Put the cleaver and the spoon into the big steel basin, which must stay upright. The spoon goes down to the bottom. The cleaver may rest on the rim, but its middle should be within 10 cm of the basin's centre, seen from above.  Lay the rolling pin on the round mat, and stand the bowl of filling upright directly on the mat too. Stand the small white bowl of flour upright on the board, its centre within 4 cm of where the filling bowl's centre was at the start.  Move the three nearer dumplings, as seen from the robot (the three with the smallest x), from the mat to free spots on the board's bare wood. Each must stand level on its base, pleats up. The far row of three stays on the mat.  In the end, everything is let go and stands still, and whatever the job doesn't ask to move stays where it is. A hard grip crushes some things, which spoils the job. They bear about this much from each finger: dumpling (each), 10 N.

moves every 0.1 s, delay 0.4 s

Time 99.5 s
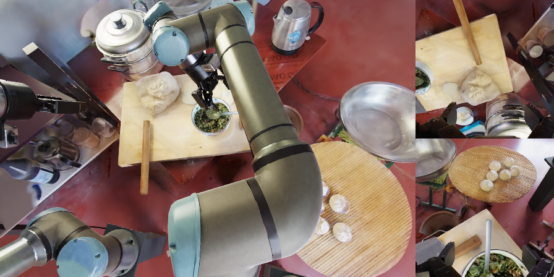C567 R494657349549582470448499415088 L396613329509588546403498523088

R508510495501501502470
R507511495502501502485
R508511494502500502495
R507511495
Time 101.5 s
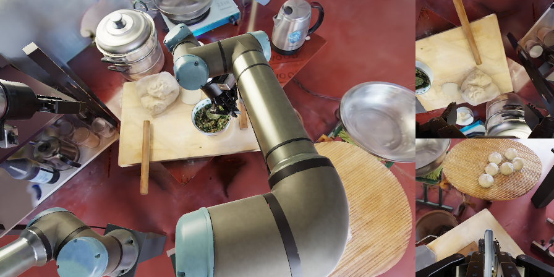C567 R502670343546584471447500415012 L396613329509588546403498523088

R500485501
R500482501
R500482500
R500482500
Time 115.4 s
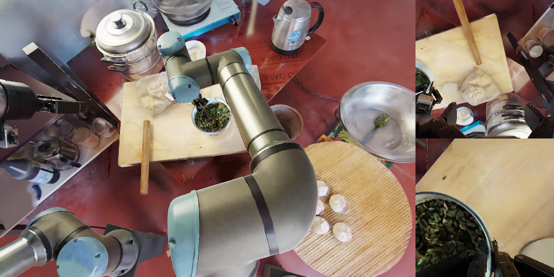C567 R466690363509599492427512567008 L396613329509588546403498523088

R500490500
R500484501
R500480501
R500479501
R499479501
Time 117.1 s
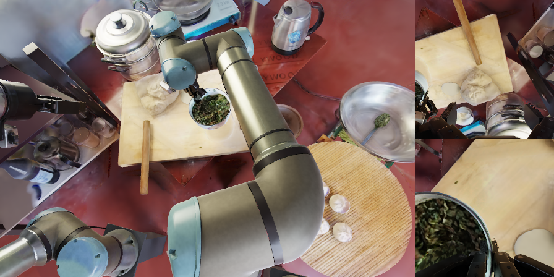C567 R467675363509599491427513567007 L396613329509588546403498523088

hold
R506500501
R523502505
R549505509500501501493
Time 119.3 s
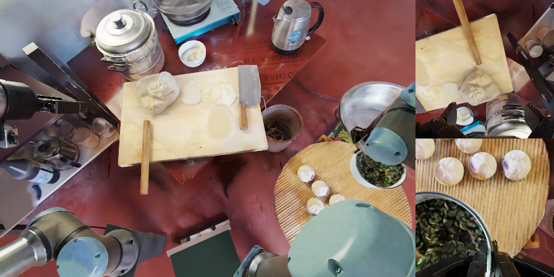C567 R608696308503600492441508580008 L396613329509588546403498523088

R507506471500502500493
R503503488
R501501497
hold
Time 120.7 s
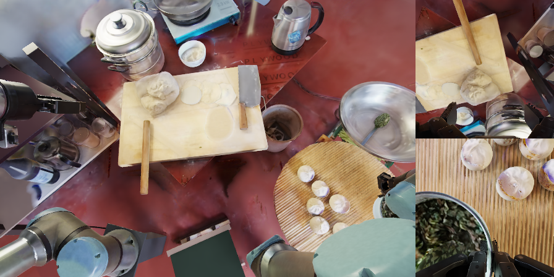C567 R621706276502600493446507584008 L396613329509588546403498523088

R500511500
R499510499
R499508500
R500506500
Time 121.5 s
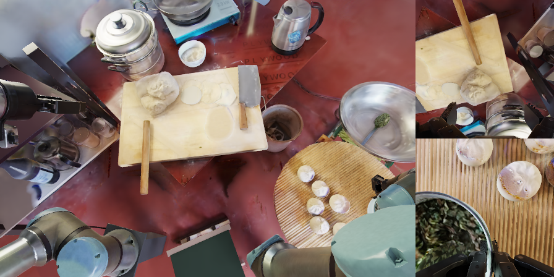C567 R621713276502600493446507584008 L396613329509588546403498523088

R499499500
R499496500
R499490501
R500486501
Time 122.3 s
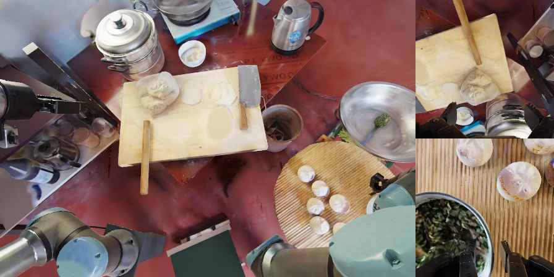C567 R621712276503600492446508584035 L396613329509588546403498523088

R500484501
R499484501
R500484501500500501540
R499484502500500501540
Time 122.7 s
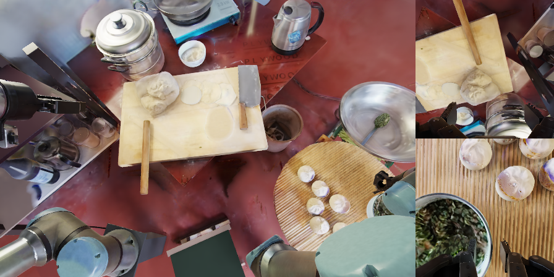C567 R621705277503600492446508584035 L396613329509588546403498523088

R500490501500500500540
R500496500500500500531
R500501500500500500519
R499501500500500500507
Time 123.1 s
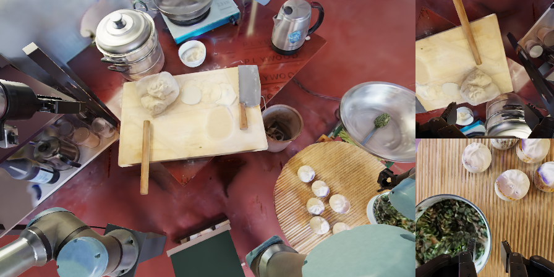C567 R620700277502600492446508584043 L396613329509588546403498523088

hold
hold
hold
hold
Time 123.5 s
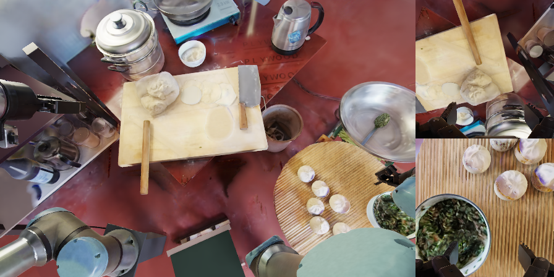C567 R621698277503600492446508584080 L396613329509588546403498523088

R489503500501497501500
R461509498503489502500
R426518495505480503500
R401525490507474503500
R395528484507472503500
R407526482507475502500
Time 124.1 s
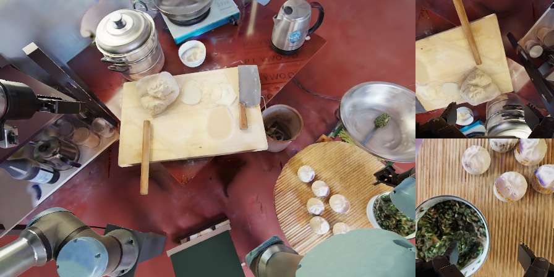C567 R618699277502600493444507583080 L396613329509588546403498523088

R437518485505482501500
R471509493503492501500
R494502498
hold
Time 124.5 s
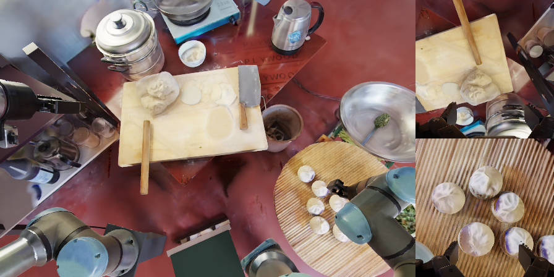C567 R584708273499600501421498561080 L396613329509588546403498523088

hold
hold
hold
R500505501
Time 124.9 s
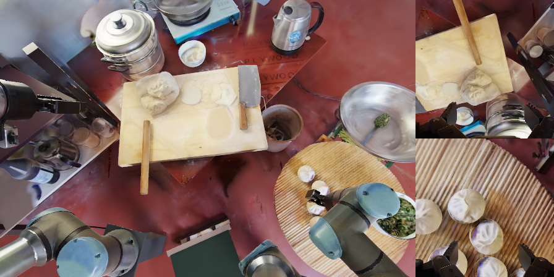C567 R572711270498600505415496552080 L396613329509588546403498523088

R500511501
R500516500
R499517500
R499517500
R499516500
R499516500
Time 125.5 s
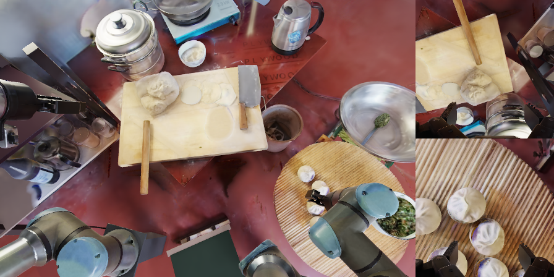C567 R572714270498600505415496552080 L396613329509588546403498523088

R499516500
R499517500
R499517500
R499514501
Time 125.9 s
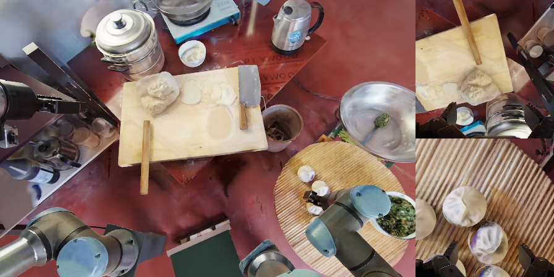C567 R572720270498600505415496552080 L396613329509588546403498523088

R499510500
R499506500
R499505500
R499503500500500500478
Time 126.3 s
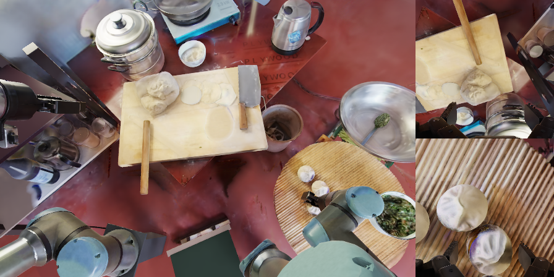C567 R572726271498600505415496552080 L396613329509588546403498523088

R499502500500500500478
R499501500500500500480
R500501500500500500495
hold
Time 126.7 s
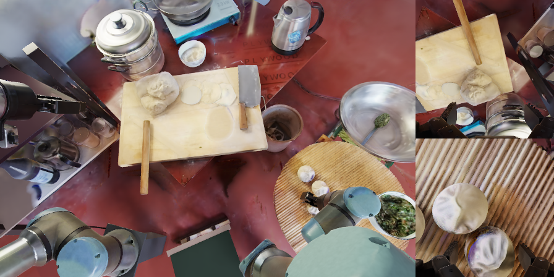C567 R572728271498600505415495552079 L396613329509588546403498523088

hold
R500498500
R500495500
R500489500
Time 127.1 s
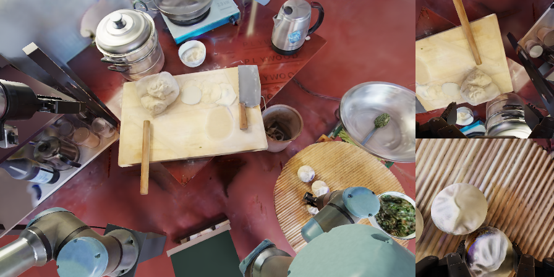C567 R572728271497600505415495552058 L396613329509588546403498523088

R500485500
R501483501
R501484501
R501484501
R500483500
R500483500
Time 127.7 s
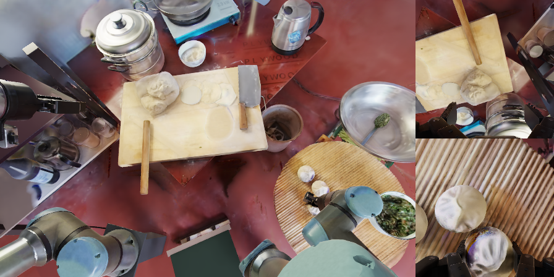C567 R572725271497600504415495552058 L396613329509588546403498523088

R501483500
R501483501
R501483501
R500489501
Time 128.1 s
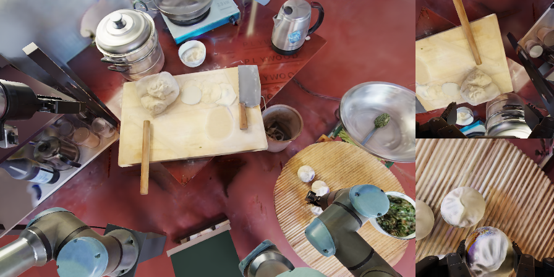C567 R572718271497600504415495552058 L396613329509588546403498523088

R500495500
hold
hold
hold
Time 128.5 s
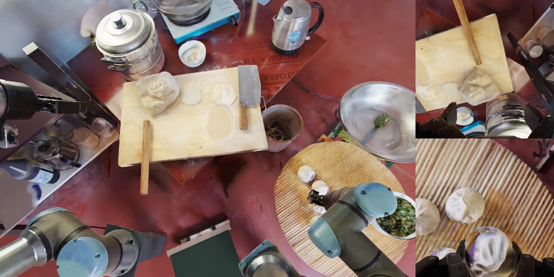C567 R572712271497600505415495552058 L396613329509588546403498523088

R501499503500499500500
R500495513500496500500
R498491527500492499500
R494485542500487499500
R489482555500484500500
R480478568500480500500
R466477578500477500500
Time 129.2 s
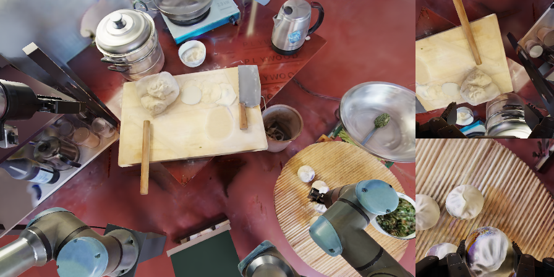C567 R572711274497600505413496549058 L396613329509588546403498523088

R450476586500475499500
R433476589500474500500
R415476588500472500500
R397477583500471500500
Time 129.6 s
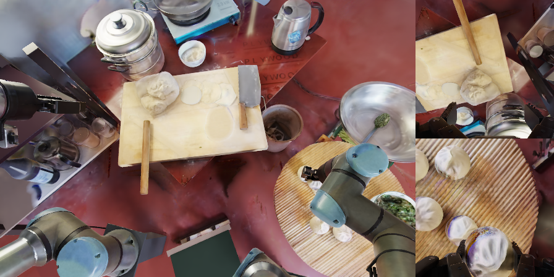C567 R567704295497600504405496530058 L396613329509588546403498523088

R381479574501471500500
R369482561501472500500
R361484545500473500500
R358487529500474500500
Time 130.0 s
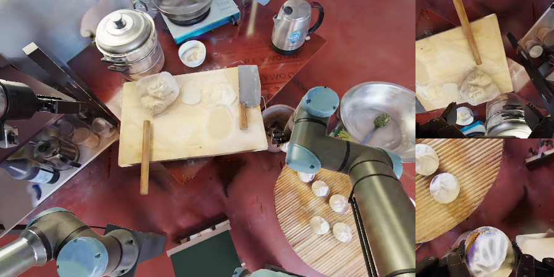C567 R541695327496600503400496496058 L396613329509588546403498523088

R361489513500475500500
R371492500501478500500
R385494491500481500500
R406496486500485500500
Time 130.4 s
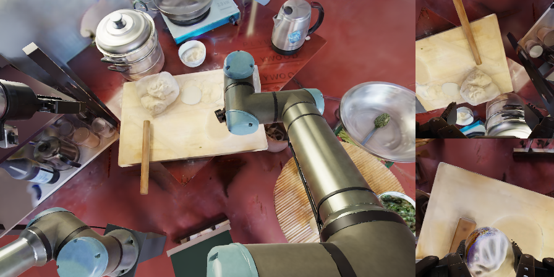C567 R493688349495600503408497461058 L396613329509588546403498523088

R429497486500488500500
R457499489500493500500
R481500495500497500500
R496501498
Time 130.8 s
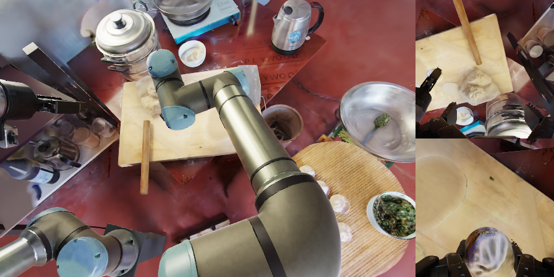C567 R447684349494600502422497437058 L396613329509588546403498523088

hold
hold
hold
hold
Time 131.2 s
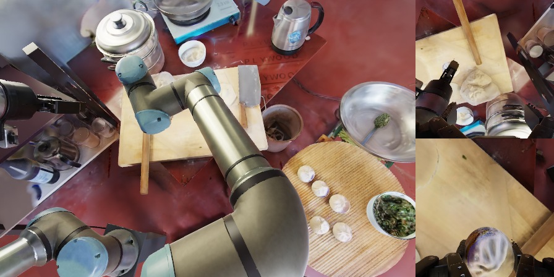C567 R433684346494600502428497431058 L396613329509588546403498523088

R500506500
R500512500
R500517500
R500517500
R500517500
R500517500
R500517500
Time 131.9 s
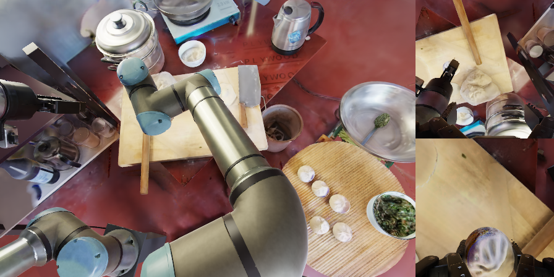C567 R433686346494600502428497431058 L396613329509588546403498523088

R500517500
R500517500
R500517499
R500517499
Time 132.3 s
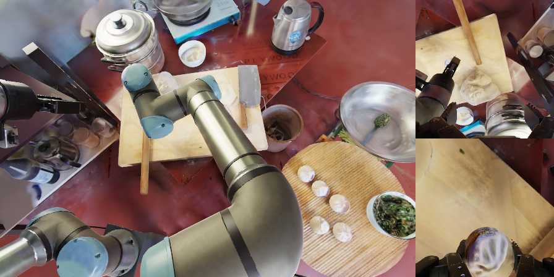C567 R433692346494600502428497431058 L396613329509588546403498523088

R500517499
R500515500
R500512500
R500508500
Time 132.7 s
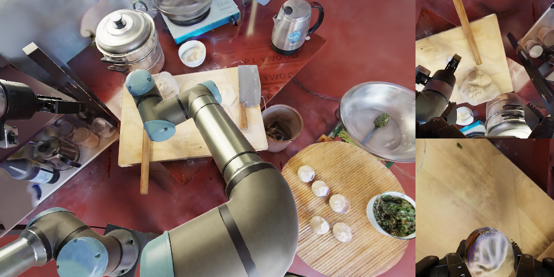C567 R432698346494600502428497431058 L396613329509588546403498523088

R500506500
R500504500500500500522
R500503500500500500522
R500502499500500500521
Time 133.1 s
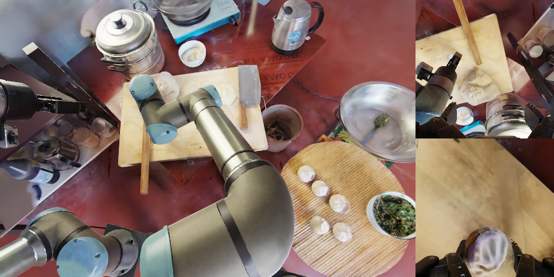C567 R432702346494600502428497431058 L396613329509588546403498523088

R500502499500500499508
R501499499
R501496500
R501489500
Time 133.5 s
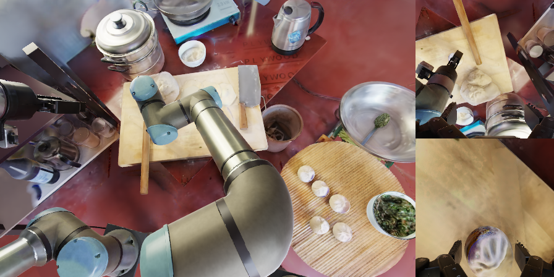C567 R432703346494600502428497431080 L396613329509588546403498523088

R500484501
R501481501
R501482501
R501481501
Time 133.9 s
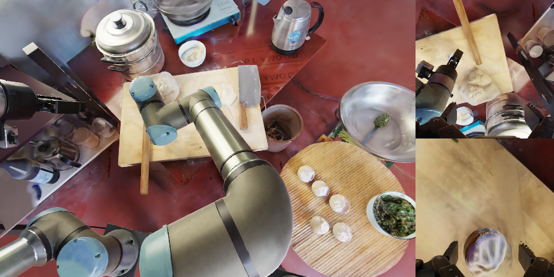C567 R433703345495600502428497431080 L396613329509588546403498523088

R501482501
R502482501
R502482501
R501481501500500501475
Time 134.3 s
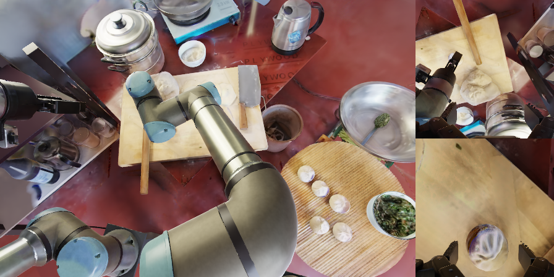C567 R433698345495600502428497431080 L396613329509588546403498523088

R501481501500500501475
R501487500500500500477
R501493501500500500493
R500498501
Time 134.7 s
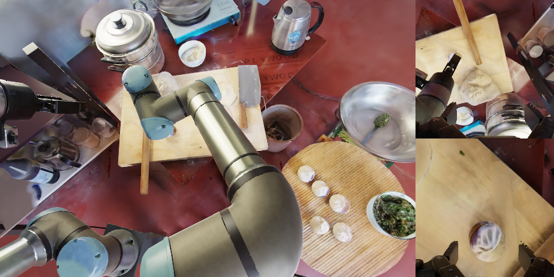C567 R433692345495600502428497431079 L396613329509588546403498523088

hold
hold
hold
L500492502
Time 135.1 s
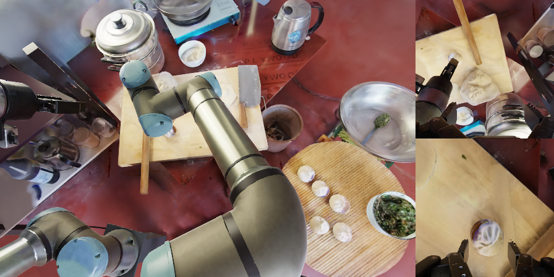C567 R433688346494600501428497431055 L396613329509588546403498523088

L499472509
L498448517
L496432523
L494430524
L493439521
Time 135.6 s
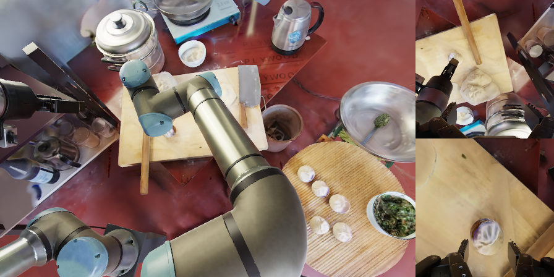C567 R433688346494600501428497431055 L396611329509588546403498523088

L495460514
L497482506
L499496502
hold
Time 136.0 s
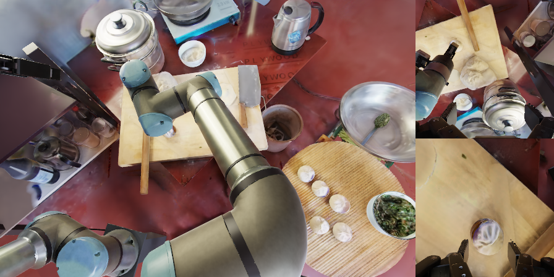C567 R433688346494600501428497431055 L394588337509588546403498523088

hold
hold
hold
R499500498500501500500
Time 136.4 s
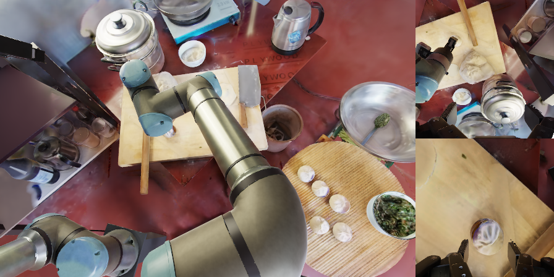C567 R433688346494600501428497431055 L393581339509588546403498523088

R495501495500504500500
R490502490500508499500
R484504484500512499500
R481505480499516499500
R478506476499519499500
R476505474499520499500
R476507471500521499500
R476506472500522499500
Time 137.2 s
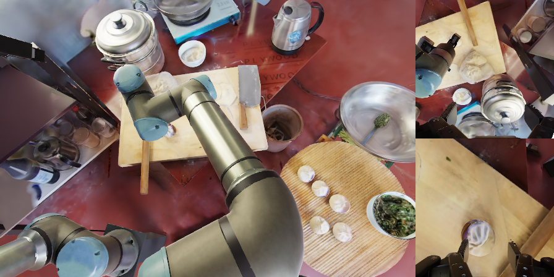C567 R429688342495600502420497440055 L393581340509588546403498523088

R477506472500522499500
R478505473500520499500
R482506475500518499500
R485504479500515499500
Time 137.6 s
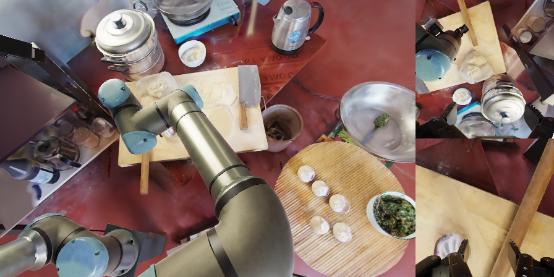C567 R421690333497600502407498462055 L393581340509588546403498523088

R489503484500511499500
R493502489500507500500
R497502494
R499501498
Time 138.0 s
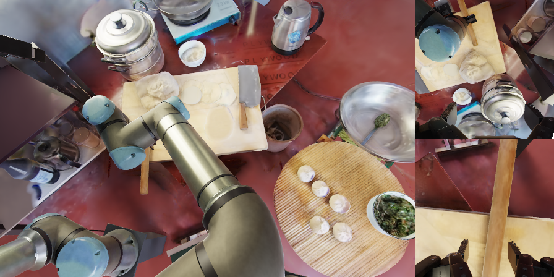C567 R413692323499600502401499487055 L393581340509588546403498523088

hold
hold
hold
R500506499
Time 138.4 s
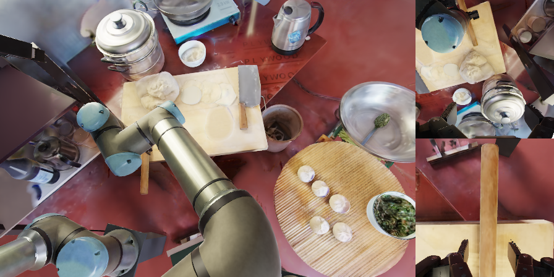C567 R411693320499600502400499495055 L393581340509588546403498523088

R500512499
R500516500
R500517500
R500517500
R500518500
R500515500
